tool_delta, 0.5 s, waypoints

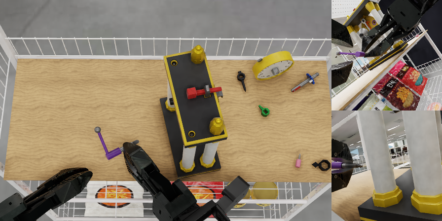R -71 951 280, -62 14 77, -5 97 -22, 7. L -150 942 233, 80 9 60, -40 82 41, 26. Camera 1025, 0 94 35, 100 0 0

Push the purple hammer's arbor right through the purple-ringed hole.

R500500500500500500495 L499500513500500500501
